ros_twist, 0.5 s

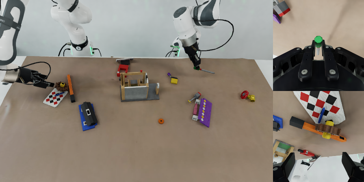R 459 -459 119, -34 60 -72, -74 -64 -18, 88. L 327 359 110, 21 45 -87, -94 -14 -30, 17. Camera 1073 -34 853, -60 3 -80, 2 100 3

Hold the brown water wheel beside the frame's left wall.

right_twist: {linear: {x: -0.036, y: -0.010, z: -0.112}, angular: {x: 0.21, y: 0.46, z: -0.30}}
right_gripper: {position: 0.088}
left_twist: {linear: {x: 0.019, y: 0.001, z: 0.031}, angular: {x: -0.36, y: -0.18, z: 0.49}}
left_gripper: {position: 0.000}
